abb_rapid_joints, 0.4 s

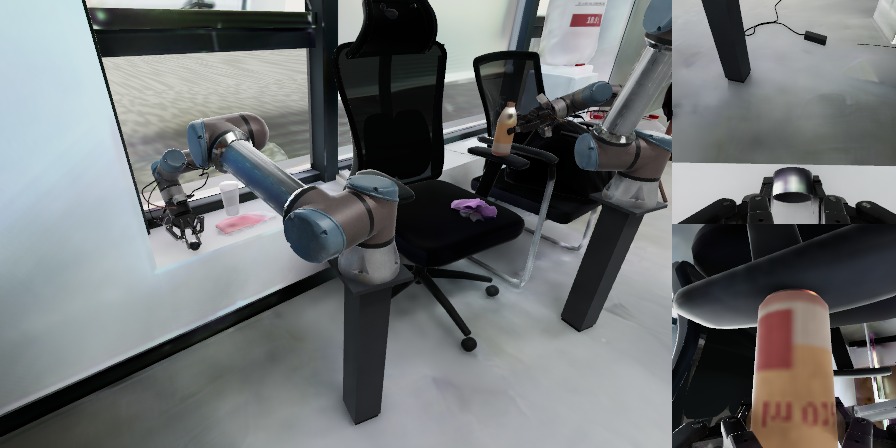R joints 63 -108 149 -107 -22 -114, 368 -264 745, 29 89 -34, -95 31 0, 65. L joints 112 -13 37 -73 -85 6, 570 897 402, -62 -17 -77, -26 97 -1, 34. Camera -663 873 1095, 81 -35 -48, -39 -92 0
T_ROB_R: MoveAbsJ [62.8,-107.9,148.6,-107.4,-22.4,-114.5], vmax, fine, tool0;
T_ROB_R: g_MoveTo 64.7;
T_ROB_L: MoveAbsJ [112.2,-13.4,37.4,-73.5,-85.5,6.2], vmax, fine, tool0;
T_ROB_L: g_MoveTo 33.5;

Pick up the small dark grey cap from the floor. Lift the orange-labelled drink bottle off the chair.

T_ROB_R: g_MoveTo 24.4;
T_ROB_L: MoveAbsJ [112.2,-13.1,37.2,-73.7,-85.5,6.2], vmax, fine, tool0;
T_ROB_L: g_MoveTo 54.6;
